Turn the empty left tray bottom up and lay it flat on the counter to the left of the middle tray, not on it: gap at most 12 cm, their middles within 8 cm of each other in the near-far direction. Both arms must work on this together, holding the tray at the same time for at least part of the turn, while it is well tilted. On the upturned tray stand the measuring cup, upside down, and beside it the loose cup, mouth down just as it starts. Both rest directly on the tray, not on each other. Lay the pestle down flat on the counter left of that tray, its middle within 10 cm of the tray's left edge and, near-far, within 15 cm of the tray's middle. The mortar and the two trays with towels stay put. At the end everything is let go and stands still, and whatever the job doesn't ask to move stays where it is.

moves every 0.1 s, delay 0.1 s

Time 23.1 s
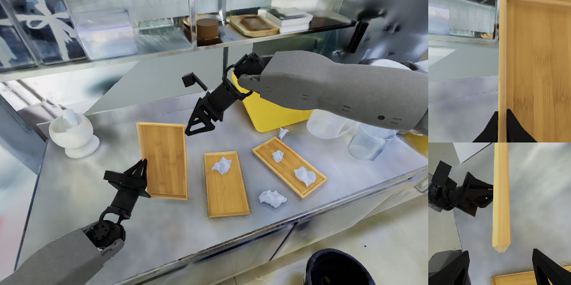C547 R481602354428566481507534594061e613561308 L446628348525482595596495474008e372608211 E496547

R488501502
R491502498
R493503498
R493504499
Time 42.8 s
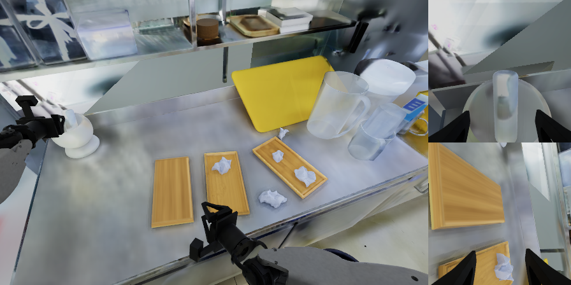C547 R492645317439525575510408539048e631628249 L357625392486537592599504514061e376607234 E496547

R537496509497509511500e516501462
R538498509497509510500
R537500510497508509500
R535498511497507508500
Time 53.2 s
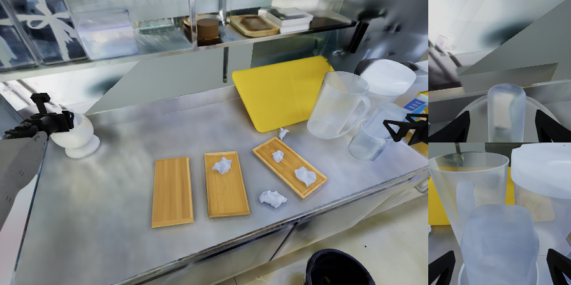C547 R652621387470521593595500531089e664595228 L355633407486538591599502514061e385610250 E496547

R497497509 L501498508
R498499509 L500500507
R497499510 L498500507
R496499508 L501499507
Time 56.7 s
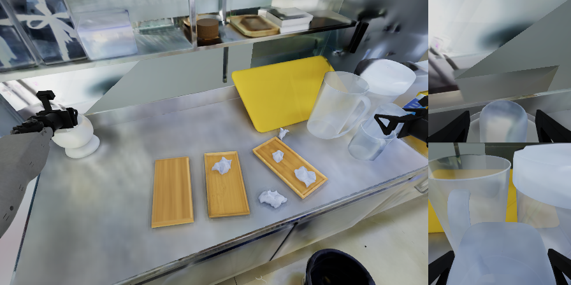C547 R650622395470521593595500531083e659601236 L355635413486538592599502514055e389609257 E496547

R500498500500500500478 L500499500500500500460
R500499499500500501482 L501499500500500500460
R501499500500501500482 L500498500500500500460
R500499500500500500482 L500498500500500500460
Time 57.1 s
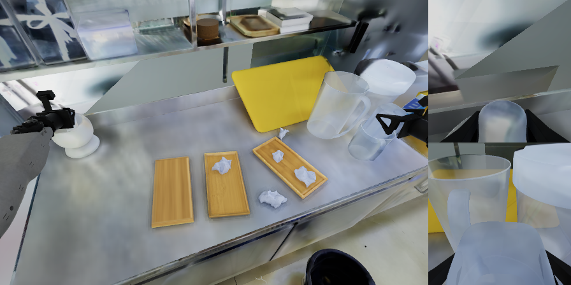C547 R650622395470521593595500531074e659601236 L355635413486538592599502514041e389609257 E496547

R499498500
R500498500
R500493500 L500497500
R500489500 L500496500
R500477499 L500485499
R498466498 L500475499
R493465490502501500490 L502463499
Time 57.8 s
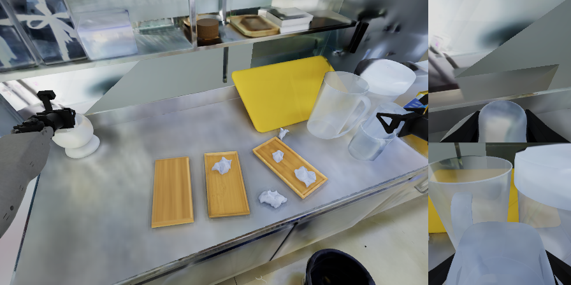C547 R649619394469522593595501531074e660600235 L356635412486540591599502514041e388609257 E496547

R487473484502502500490 L497450500
R484488481 L494449500503499500490
R482500479500501500490 L496452500
R486501484 L499466501
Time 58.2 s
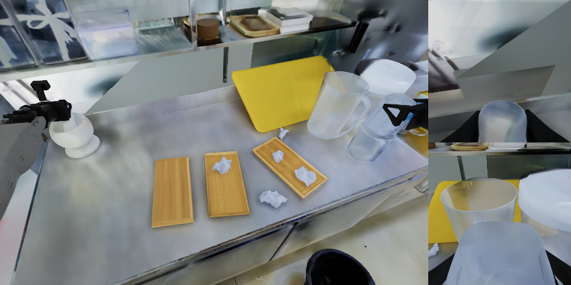C547 R645608389472519594596501528074e664595229 L357624411487541590599501514041e386606256 E496547

R483500482502501500490 L502467500
R488498486 L500475500
R484495483502500500490 L500468499502500500490
R488499486e501500487 L498473500
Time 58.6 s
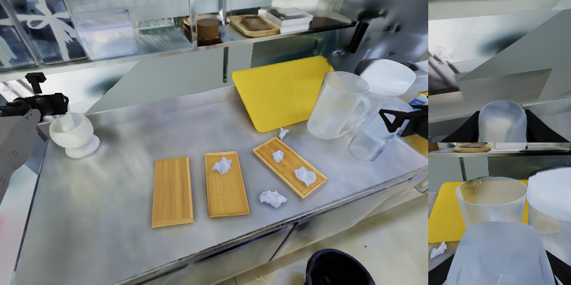C547 R640609384474517595597500526074e666593224 L358618411487542590599501514041e384605255 E496547

R490499490e500502491 L498476501
R483502487501501500490 L506476496500500500490
R474499482502502501490 L515475489496500500490
R464500477 L520473485496501499490
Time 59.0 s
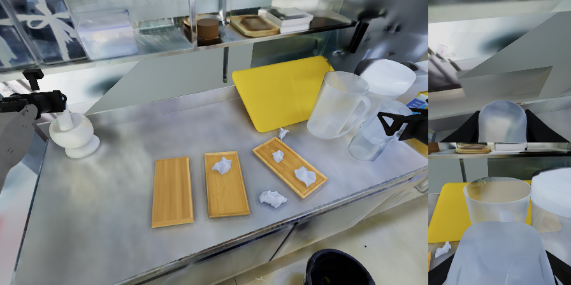C547 R635608379476516596597500524074e666594220 L359615409487545588599501514041e383604254 E496547

R463505483 L523480482495501499490
R464505489501500500490 L525490478492500499490
R463500494e491517501 L529496476491500499490
R473494497e492514502 L522494485495501499490
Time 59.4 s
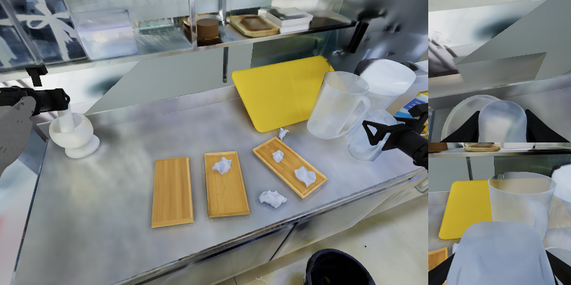C547 R622612373477516596597500524074e664597216 L369612401487556582599501514041e381604250 E496547

R473495499 L521494486496501499490
R469497499 L521495482494499499490e490490491
R463497499502499500490 L530496478492500498490e489489490
R470494499502498501490 L521491485495502499490
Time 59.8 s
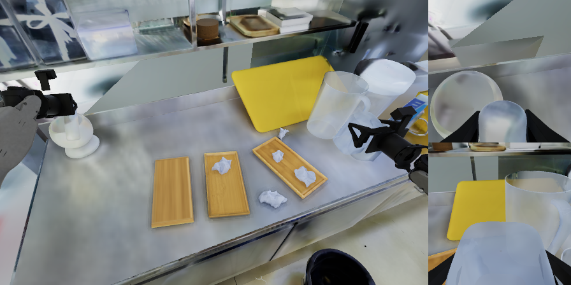C547 R610613372477515596597500523074e661603218 L378615393489565575599500514041e380605247 E496547

R473494500 L511491488497500501490
R470495501 L514500485496499500490e492492492
R461496499502498501490 L524509480494500498490e489488490
R471496499502498501490e486518506 L518504487496501499490
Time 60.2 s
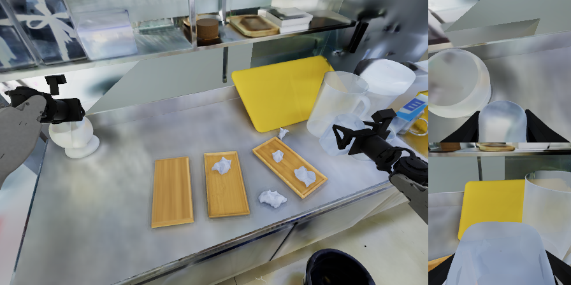C547 R599614372477514596597500524074e657609221 L386618386490572569599500514041e377603245 E496547

R474495500e485518506 L513503489497500500490
R470497500 L512504487497498501490e492490494
R460497498 L523514483495500499490e491488492
R471496499 L518509488497501499490
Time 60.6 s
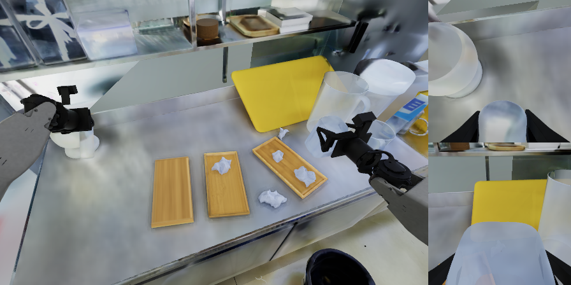C547 R587616371476514596597500525074e652616223 L394625380491577563599500514041e375601242 E496547

R474494500502499501490 L509503491498499500490
R471495500 L513504489498499500490e493489496
R462498499 L522514484495500499490e492486496
R469497498e480517507 L517508488497501499490
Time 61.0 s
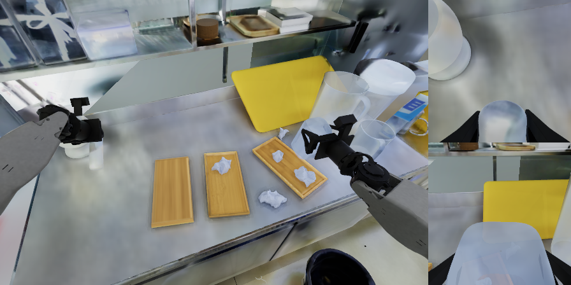C547 R575618370475513596597500525074e646622226 L401633374492582557599500514041e373600240 E496547

R473496500501499501490e480516506 L510501492498499500490
R470496500 L513502491498499500490
R463498499502499501490 L522514484495500499490e495488500
R470497499 L520513487496501499490e492482501
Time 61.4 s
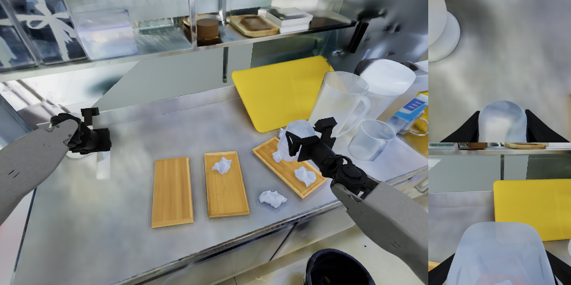C547 R563619370474513596596500526074e638629229 L406638369491585552599501515041e372598240 E496547

R474496500 L519511487496501499490
R472496500 L511498494499499500490
R463497500502499500490 L515501493498499500490
R470499499 L517507491497500499490e496487505
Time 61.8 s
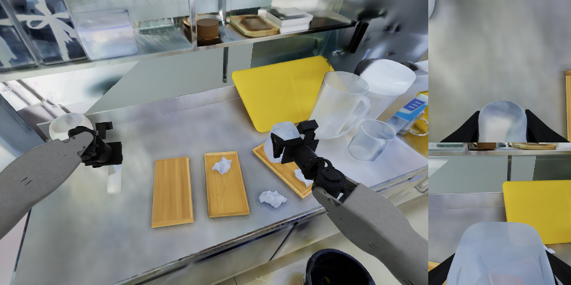C547 R551620369473512596596500527074e631634232 L414647362493589545599501514041e371596240 E496547

R474498500e477512505 L518512489497500499490e495485506
R473498501e474513506 L518509491497500498490e496486507
R463501499500499501490 L514503494498500499490
R470500498 L506496501
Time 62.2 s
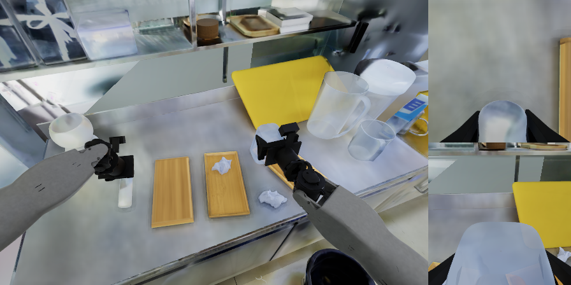C547 R539622368472512595596500528074e622639235 L422657355495593537599500513041e371595241 E496547

R474497501501498501490 L506502500500500500490
R472497503 L507509498e498490506
R463499501501497500490 L507514498499500499490e498489507
R471498499500497501490 L503504502
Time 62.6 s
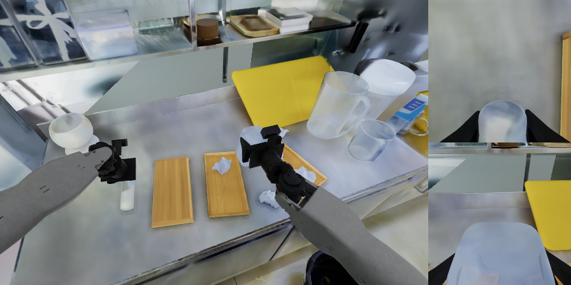C547 R527624368470512595595501530074e615643238 L424662353495593536599501513041e371594242 E496547

R475497502500496500490e482504507 L499496508
R471498504500495499490e481503510 L497501508
R462500502500493500490 L498507506e500493506
R471497500500495500490 L498506503e499490506
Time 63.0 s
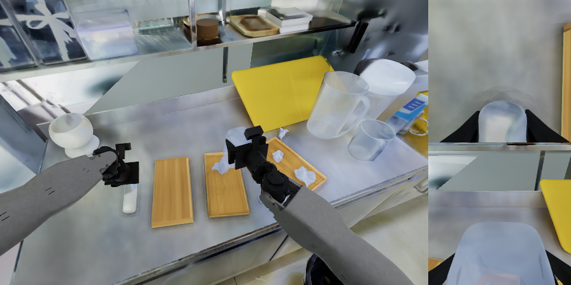C547 R515625368464513593593501536074e608645241 L425664353496593536599500513041e371593244 E496547

R474497502500495500490 L498504504
R470498504500494499490 L498501506
R464500504499492499490 L498508503
R472497502500494500490 L498506502
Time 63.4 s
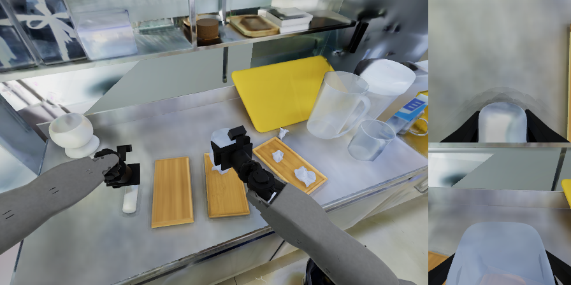C547 R503627368457515589590500544074e602645246 L425667354496593536599499513041e371592245 E496547

R474496502500495500490 L499504502e499492505
R469499502499493499490 L499503502e499490506
R462499503499492499490e477499514 L499501502
R500500500500500500490 L500500500 B500500500
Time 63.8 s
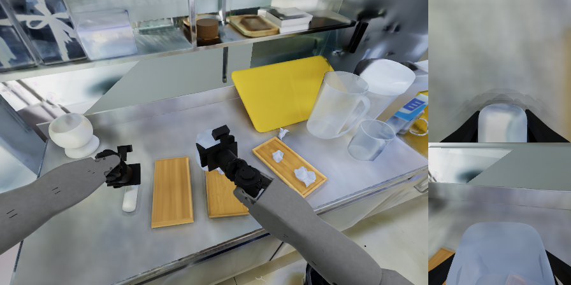C547 R491628368449517584585500552074e597645250 L425668355495593537599500513041e371592246 E496547

R500500500500500500490 L500500500
R502503500 L500493500
R497502502 L500494500
R498495501 L499495500
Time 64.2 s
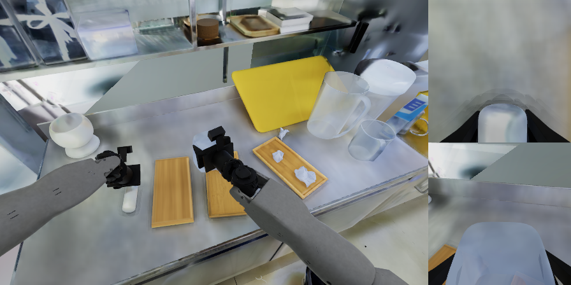C547 R490631369448519584585500553074e595646251 L424669355495593537599500513041e372592246 E496547

R499493501 L501496500
R500495500 L502496500
R500497500 L502496500
L501496500
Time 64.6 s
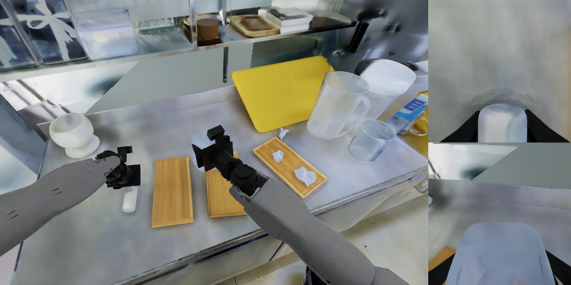C547 R489630369448518583585500553074e595646251 L424669355495593536599500513041e372592246 E496547

L500497501
L500497501
L500497501
L499497501
L500497501
L500498501
L500498500
R493499500500499500490
R487499500500497500490
R473498500500494500490 L500499500
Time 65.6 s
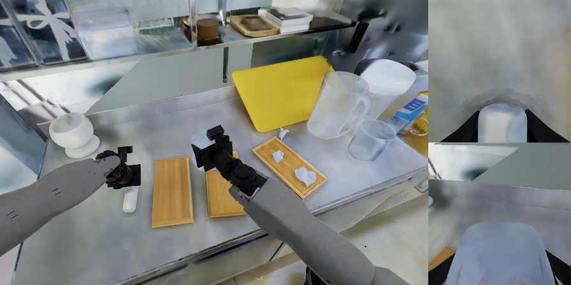C547 R488630369447518583584500554074e594646252 L425669355495593536599500513041e372592246 E496547

R465498500499493500490
R471497501499495500490 Le498490504
R470496501500494500490 L500500500e498489505
R466499501499493499490 L499496503
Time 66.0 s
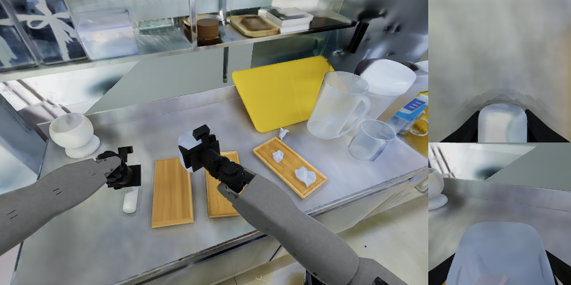C547 R477630369440518578579501561074e589645256 L425669354495593537599500513041e371591246 E496547

R465500502499493499490 L498498502
R463501501499493500490
R466506500500494499490e476497508 L500502498
R476505501500496500490e481499504
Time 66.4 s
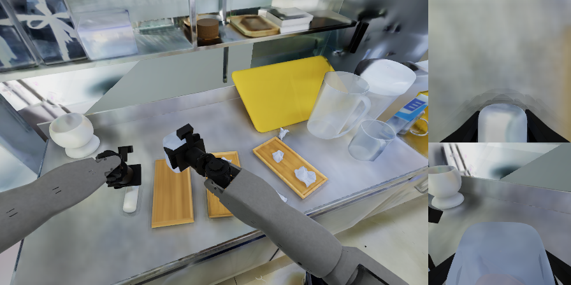C547 R464632369433520571573500569074e582643261 L425669355496593537599500513041e371590247 E496547

R484510500 Le498489504
R489515500 Le498489504
R491516500499499499490 L499496502
R493514498 L499497502
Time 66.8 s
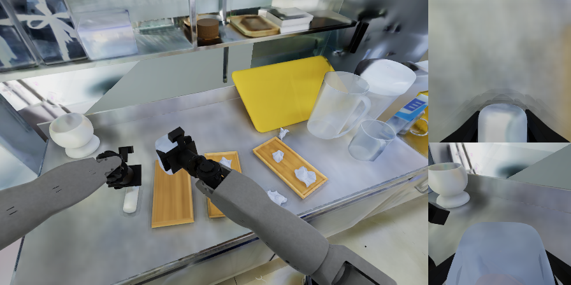C547 R458637370431520570571500570074e577643262 L425669355496593537599500512041e371588248 E496547

R495509499
R497506500
R498506500
R498507499 Le498491503
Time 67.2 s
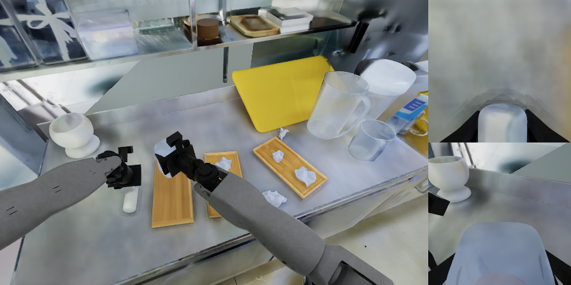C547 R456641369431520569571500571074e576644262 L425669355496593537599500513041e371588248 E496547

R499508499 Le498490503
R499506498 L500496501
R499504498 L500498500
R498503498
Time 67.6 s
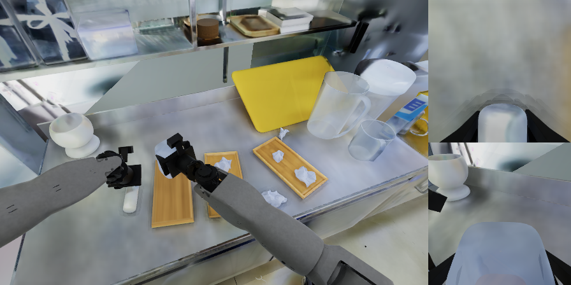C547 R456642370431520569571500571074e576644262 L425669355495593537599500513041e370586249 E496547

R499503498
R498502498
R498501498
R499500498
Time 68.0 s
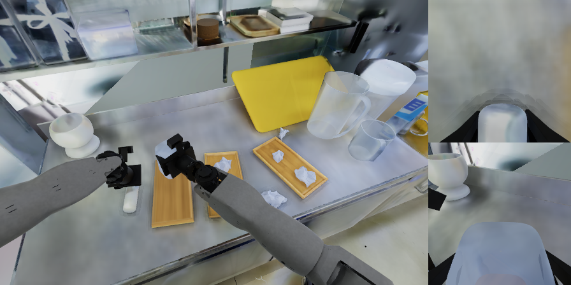C547 R456643370431520569571500571074e576644262 L425669355496593537599500513041e370586249 E496547

R499500498
R499500498
hold
hold
hold
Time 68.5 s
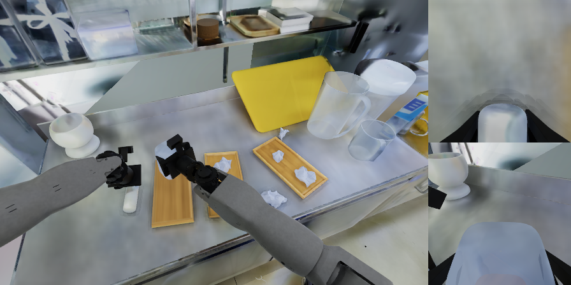C547 R456644370431520569571500571074e576644262 L425669355496593537599500513041e370586249 E496547

hold
hold
R500499500500500500517 L500499500500500500520
R500499500500500500517 L500499500500500500520
R500498500500500500515 L500498500500500500519
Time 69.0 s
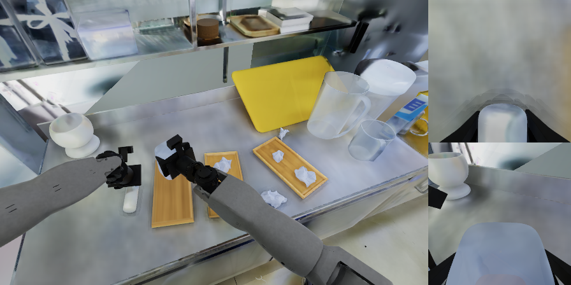C547 R456644370431520569571500571081e576644262 L425669355496593537599500513049e370586249 E496547

hold
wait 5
R503497497 L500496499
R506494494 L500493499
R514489487 L498482500
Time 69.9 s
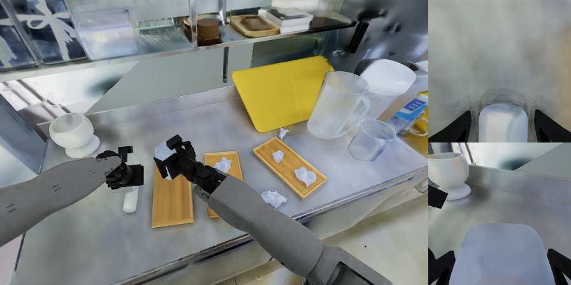C547 R456643369430520569570500571089e577644261 L425669355496593537599500513059e370585249 E496547

R522486482 L498472501
R530485480500502500500 L493464501503500500500
R533487481500503500500 L488463501504500501500
R525491485500503500500 L487473498503500501500
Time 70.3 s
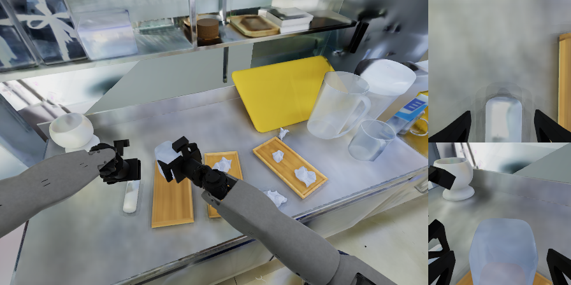C547 R463637361430519569570500571089e584646256 L424659355496592538599499513059e368582247 E496547

R527496487500505500500 L482477496505500501500
R532495488501507501500 L477477495507500501500
R536496486501507501500 L472475494508499502500
R539500488501508501500e519505468 L470476495508499502500
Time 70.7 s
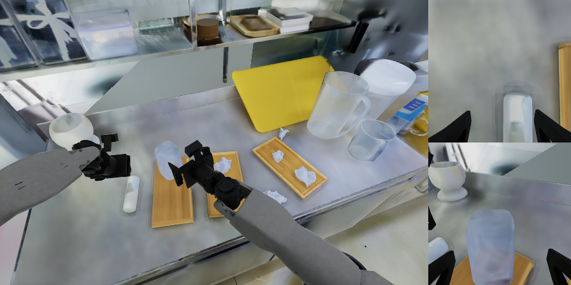C547 R474635356435518574575500566089e591647249 L418651353496589545599499513059e364577240 E496547

R539498489501509501500e516505467 L473478496509500502500
R538499487501510502500 L475480495508500502500
R523500488500506501500 L482486495505499502500
R527501492501506500500 L488491496503499501500
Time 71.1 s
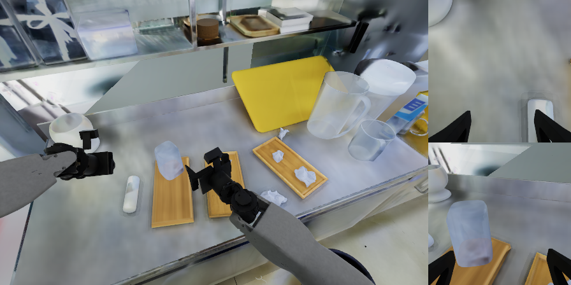C547 R487634352444516581582501557089e598649238 L407643352493584554599499513059e360572231 E496547

R534497495502508500500 L492493498503500500500
R542495494502510501500 L493492498503501500500
R527501493500506500500 L494494499
R525504494500505500500 L495496499
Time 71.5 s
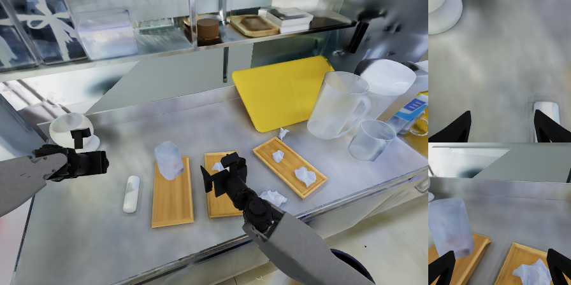C547 R500634350453514587588500547089e603649230 L404640352493582558599499513059e359570228 E496547

R532501498501506500500 L499498500
R541498500502508501500
R530502499501506500500e510497482
R527503498501505500500e508497482
